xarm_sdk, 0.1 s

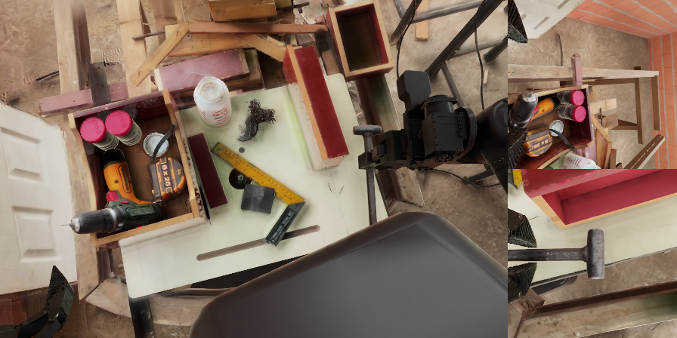R 233 -277 73, 4 15 -99, -37 -92 -15, 20. L 267 348 295, 79 -18 -58, -23 -97 -2, 95. Camera 155 23 923, 19 -7 -98, -36 -93 0
right.set_servo_cartesian([233.2, -277.2, 72.9, -171.2, 0.9, -21.6])
right.set_gripper_position(178)
left.set_servo_cartesian([267.3, 347.9, 295.3, -178.5, -54.2, -14.5])
left.set_gripper_position(850)

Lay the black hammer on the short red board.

right.set_servo_cartesian([237.1, -275.2, 127.7, -170.6, 0.0, -19.6])
right.set_gripper_position(0)
